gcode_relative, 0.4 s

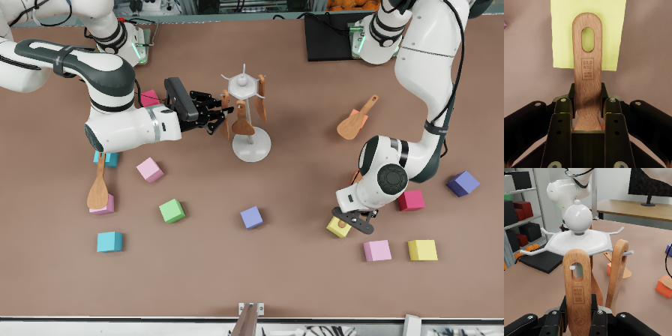R 423 -47 337, -45 79 -41, 87 49 0, 27. L 661 346 54, 1 -1 -100, -54 -84 0, 27. Camera 849 48 1079, -31 -3 -95, 0 100 -3

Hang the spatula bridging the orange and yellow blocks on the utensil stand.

T1 G91 G1 X0.5 Y0.0 Z0.3 A0.3 B-0.2 C0.1 S47.9
T2 G91 G1 X-3.6 Y-3.6 Z24.9 A-1.4 B-2.4 C-3.4 S0.3
